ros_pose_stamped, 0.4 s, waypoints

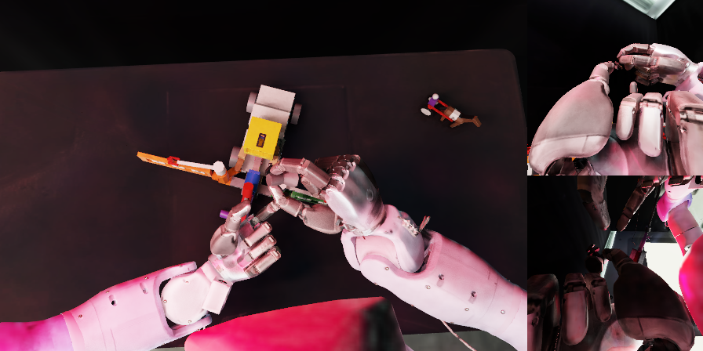R 365 -6 308, 39 92 -4, -72 28 -64, 14, tips -48 -78 196, -45 -100 196, -28 -75 101, -8 -76 93, 11 -84 84. L 336 9 253, 34 -36 87, 13 -89 -43, 50, tips -53 66 198, -51 126 197, -28 79 97, -7 80 91, 12 87 82. Camera 240 24 946, 20 -2 -98, -11 -99 0
right_pose: {position: {x: 0.3652, y: -0.0062, z: 0.3078}, orientation: {x: -0.580, y: 0.430, z: 0.161, w: 0.673}}
right_gripper: {position: 0.0138}
right_thumb: {thumb_x: -0.0478, thumb_y: -0.0777, thumb_z: 0.1960}
right_index: {index_x: -0.0452, index_y: -0.0997, index_z: 0.1964}
right_middle: {middle_x: -0.0282, middle_y: -0.0746, middle_z: 0.1009}
right_ring: {ring_x: -0.0083, ring_y: -0.0757, ring_z: 0.0926}
right_little: {little_x: 0.0113, little_y: -0.0839, little_z: 0.0837}
left_pose: {position: {x: 0.3355, y: 0.0094, z: 0.2528}, orientation: {x: -0.156, y: 0.207, z: -0.961, w: 0.102}}
left_gripper: {position: 0.0501}
left_thumb: {thumb_x: -0.0532, thumb_y: 0.0655, thumb_z: 0.1976}
left_index: {index_x: -0.0513, index_y: 0.1265, index_z: 0.1970}
left_middle: {middle_x: -0.0276, middle_y: 0.0788, middle_z: 0.0966}
left_ring: {ring_x: -0.0069, ring_y: 0.0802, ring_z: 0.0907}
left_little: {little_x: 0.0124, little_y: 0.0867, little_z: 0.0822}

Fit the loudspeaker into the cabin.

right_pose: {position: {x: 0.3654, y: -0.0071, z: 0.3076}, orientation: {x: -0.581, y: 0.430, z: 0.160, w: 0.673}}
right_gripper: {position: 0.0000}
right_thumb: {thumb_x: -0.0478, thumb_y: -0.0776, thumb_z: 0.1960}
left_pose: {position: {x: 0.3571, y: -0.0155, z: 0.2998}, orientation: {x: -0.203, y: 0.203, z: -0.952, w: 0.103}}
left_gripper: {position: 0.0530}
left_thumb: {thumb_x: -0.0531, thumb_y: 0.0658, thumb_z: 0.1976}
left_index: {index_x: -0.0512, index_y: 0.1261, index_z: 0.1970}
left_middle: {middle_x: -0.0278, middle_y: 0.0789, middle_z: 0.0964}
left_ring: {ring_x: -0.0069, ring_y: 0.0801, ring_z: 0.0908}
